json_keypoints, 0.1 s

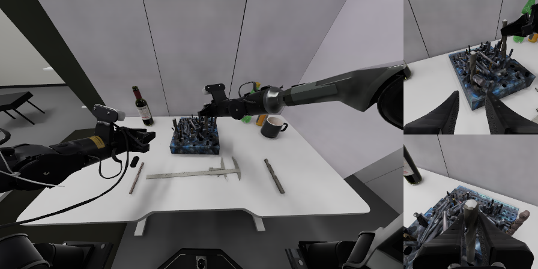R 472 -32 182, 74 45 -50, 50 -87 -5, 16. L 293 169 202, 82 -38 -43, -43 -90 0, 32. Camera 17 -11 456, 73 0 -68, 0 -100 0
{"right": {"points": [382.9, -86.6, 241.7, 462.7, -16.5, 183.0, 480.5, -47.5, 181.1]}, "left": {"points": [194.8, 215.1, 253.5, 281.7, 145.8, 201.5, 303.8, 192.5, 201.8]}}

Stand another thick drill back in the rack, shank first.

{"right": {"points": [377.2, -90.3, 224.0, 461.8, -27.5, 165.6, 471.6, -44.8, 164.7]}, "left": {"points": [194.9, 215.3, 253.6, 281.8, 145.9, 201.6, 303.9, 192.7, 201.9]}}
